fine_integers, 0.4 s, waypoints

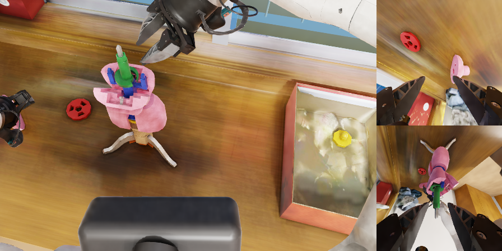R 432 69 372, -17 68 -71, -96 -26 -2, 45. L 475 426 98, 63 10 -77, -48 82 -30, 66. Camera 0 -25 854, 49 2 -87, 2 -100 -1
43184,6901,37240,-20168,15276,8107,4541,47481,42649,9840,-7630,23294,-1475,6565

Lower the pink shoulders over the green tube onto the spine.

43184,6900,37246,-20169,15271,8101,4598,44160,47310,5619,-7757,21876,-948,6586
